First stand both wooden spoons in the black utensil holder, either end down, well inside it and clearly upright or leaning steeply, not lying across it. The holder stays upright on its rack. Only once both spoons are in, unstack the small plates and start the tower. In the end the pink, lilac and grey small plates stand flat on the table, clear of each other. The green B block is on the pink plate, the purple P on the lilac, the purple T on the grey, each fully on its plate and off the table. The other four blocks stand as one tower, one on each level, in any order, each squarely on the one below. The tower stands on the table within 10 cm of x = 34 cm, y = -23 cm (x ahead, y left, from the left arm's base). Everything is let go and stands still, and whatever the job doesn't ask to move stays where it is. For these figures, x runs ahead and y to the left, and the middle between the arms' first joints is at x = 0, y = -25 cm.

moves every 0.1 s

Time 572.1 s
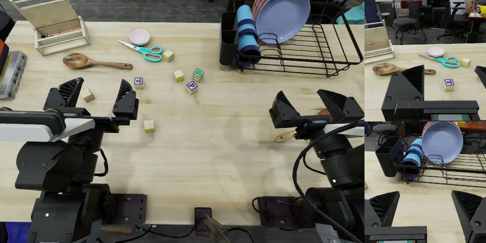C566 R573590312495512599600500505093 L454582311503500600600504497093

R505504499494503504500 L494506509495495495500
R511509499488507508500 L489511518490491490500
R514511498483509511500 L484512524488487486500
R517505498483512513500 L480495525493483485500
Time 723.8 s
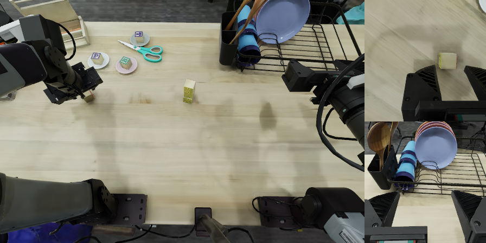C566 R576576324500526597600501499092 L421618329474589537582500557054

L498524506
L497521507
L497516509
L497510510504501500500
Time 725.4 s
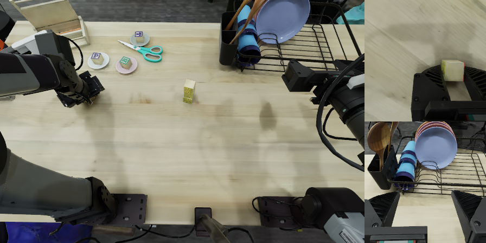C566 R576576324500526597600501499092 L420627331474589538582499558034

L500499500500500500488
L500499500500500500488
L500499500500500500488
L500499500500500500494
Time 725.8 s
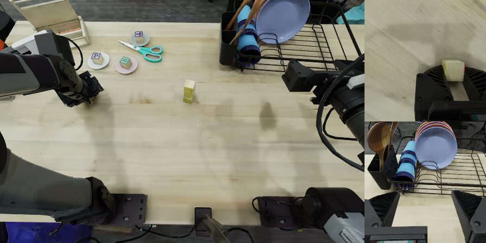C566 R576576324500526597600501499092 L420627331474589538582499557029

L500499500500500500494
L500489500500500500494
L500480500500500500504
L503464500
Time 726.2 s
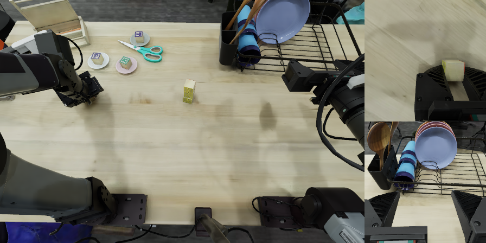C566 R576576324500526597600501499092 L420627330475590537582500557029

L505448502501502500500
L518447503503506501500
L531457500502510500500
L533477495498510500500
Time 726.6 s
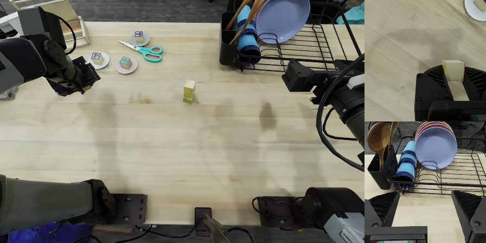C566 R576576324500526597600501499092 L425613332476588542585498553029

L536486494497512499500
L537485496498513500500
L543480498500515500500
L535479500502512500500
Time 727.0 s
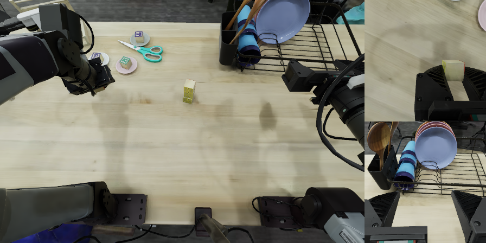C566 R576576324500526597600501499092 L437611330483589541592499540029

L534480499502512500500
L536480499501512500500
L542479499502514500500
L535479501502512500500
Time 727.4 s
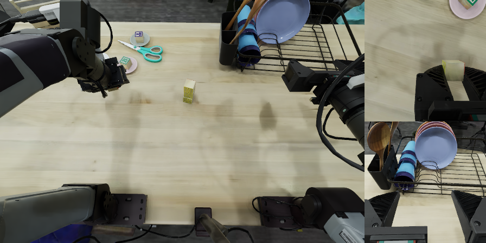C566 R576576324500526597600501499092 L447609330488590542596499529029

L534478501503512500500
L536478501502513500500
L542477500502515500500
L535478501503512500500
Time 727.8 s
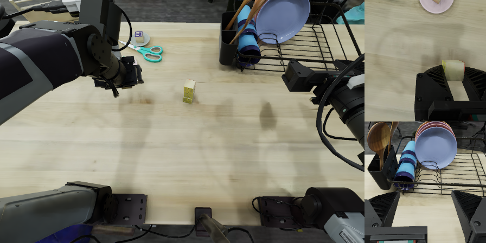C566 R576576324500526597600501499092 L460606329495590544599499512029

L534478500503512500500
L536479499502512500500
L542476500502514500500
L535479501502512499500
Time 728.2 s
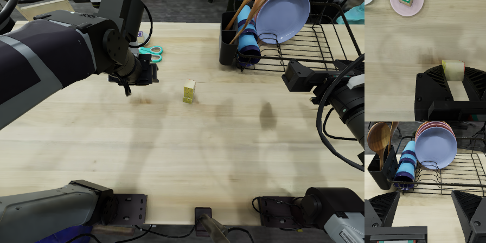C566 R576576324500526597600501499092 L472601329502589545600499498029

L534484500501512500500
L535491498500512500500
L538493497499513501500
L536492498500512500500
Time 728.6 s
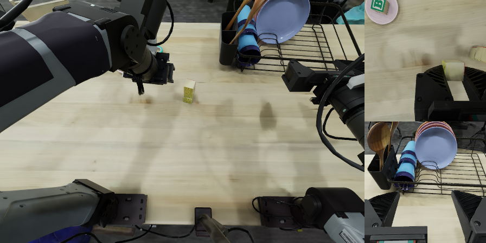C566 R576576324500526597600501499092 L483599328508589545599499485029

L529492500501510500500
L523494501501508500500
L520496501501508500500
L518496502501507499500
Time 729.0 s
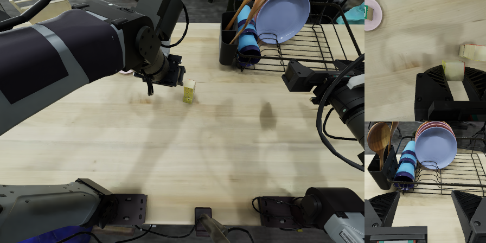C566 R576576324500526597600501499092 L489600328510590543598500478030

L516494503502506499500
L516493504502505498500
L517492505503505498500
L515491506503504498500
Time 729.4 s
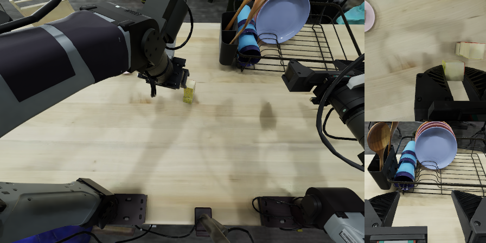C566 R576576324500526597600501499092 L492601327512590541596500473030

L515491507503504498500
L515491507503504498500
L513491507503503498500
L511491506503502498500
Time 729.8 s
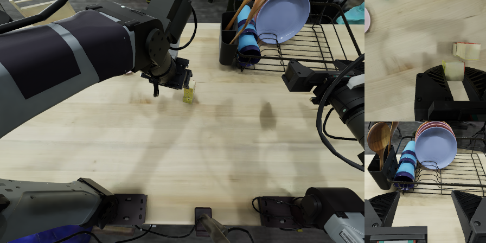C566 R576576324500526597600501499092 L494601327513590541596499471030

L509491506503501498500
L509490507503501498500
L508490507503501498500
L508490507503501498500
L507492505503501498500
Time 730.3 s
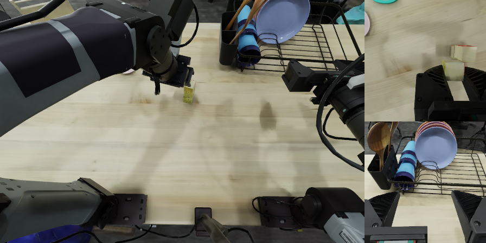C566 R576576324500526597600501499092 L495600328514590542595499470030

L504496503
L502499501
hold
hold
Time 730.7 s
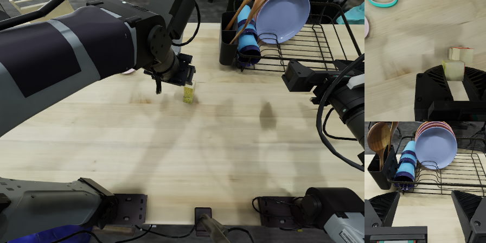C566 R576576324500526597600501499092 L496599328515589543595498470030

hold
L508502501
L515504502
L522506503
L523506506500499501500
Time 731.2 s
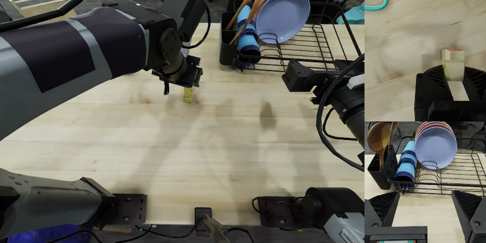C566 R576576324500526597600501499092 L502601328517589542594498466030

L517507507
L512508508502497501500
L504509506502497501500
L499510505502497501500
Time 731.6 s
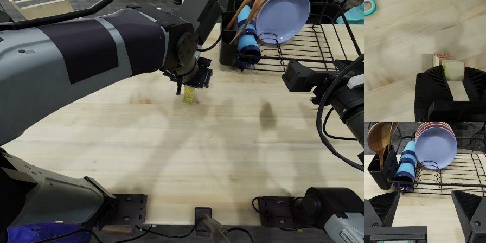C566 R576576324500526597600501499092 L507603329518589542594497465030

L496511503501496501500
L494513501500496502500
L492515499499497503500
L492515497498497503500
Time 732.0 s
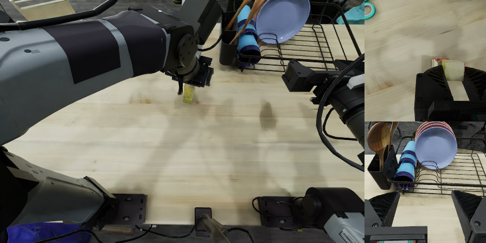C566 R576576324500526597600501499092 L508603331519588544594497466030

L492514497498497503500
L492513497498497503500
L492512497498497503500
L491512497498498504500
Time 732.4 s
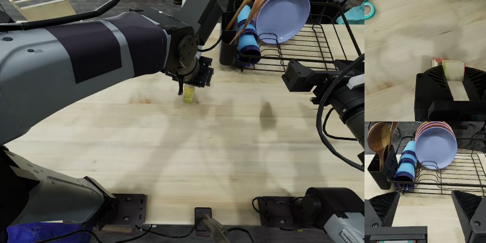C566 R576576324500526597600501499092 L508603331519588544594497466030

L491512496498498504500
L492511497499498503500
L494507498499498502517
L497502500500499501517
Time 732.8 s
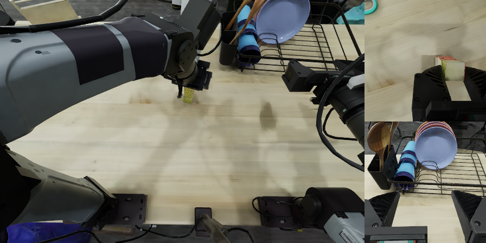C566 R576576324500526597600501499092 L506606330516589543595498468040

L498501499500499501512
L499501499
hold
hold
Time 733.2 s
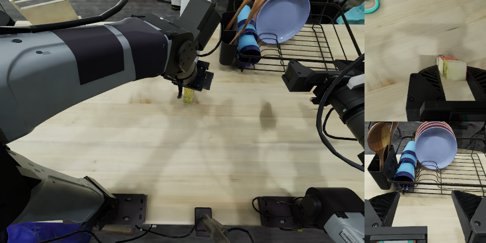C566 R576576324500526597600501499092 L506606330515589544595499469046

L500492499
L500483499
L500466499499501500510
L501449500500501499510
L496445498503501498512
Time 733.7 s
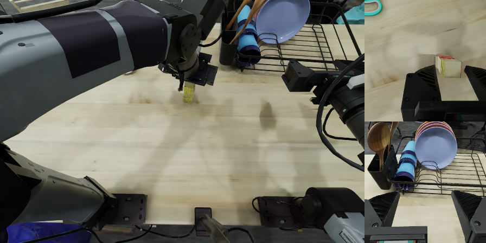C566 R576576324500526597600501499092 L507599331515589544595499468057

L487451491504501498507
L472465481506502498510
L464471478510503497507
L465480481510502497500
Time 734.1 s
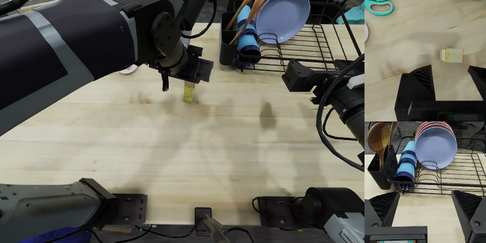C566 R576576324500526597600501499092 L498590325516586548595500469068

L468482484511503496508
L475482490513504495507
L476483491512505494500
L482482492512505494500
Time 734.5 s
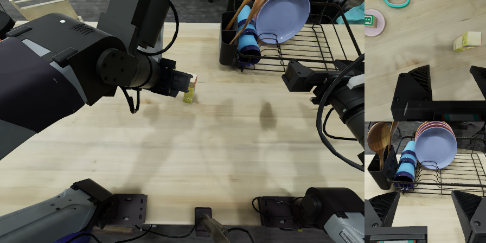C566 R576576324500526597600501499092 L487588320518581555595500469075

L493482498510505495500
L497485498509506496505
L497486498508505496505
L494487497507504496500
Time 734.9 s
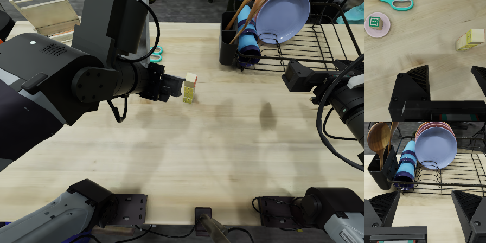C566 R576576324500526597600501499092 L483587318520578559595500468079

L496485497507504496500
L498485498507505496500
L498488498507505496500
L498489498506504496500
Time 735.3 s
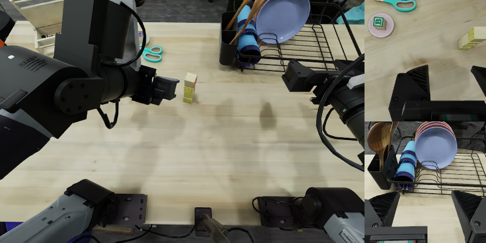C566 R576576324500526597600501499092 L480586316521576562594500467079

L500488499506504496500
L501487500506504496500
L503488501506504497500
L504488501505504497500
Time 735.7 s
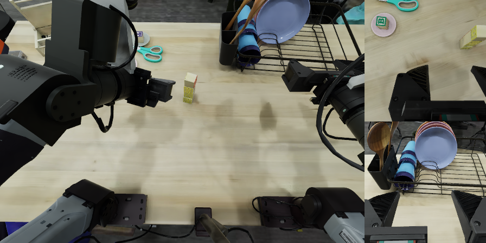C566 R576576324500526597600501499092 L479586316522575563594500467079

L505488502505504497500
L505488502505503497500
L504488502505503497500
L504488502504503497500
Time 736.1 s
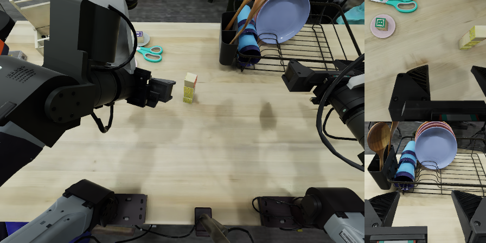C566 R576576324500526597600501499092 L479586316523574563594500466079

L504490502504502498500
L503493502502502499500
L503495502
L502497501
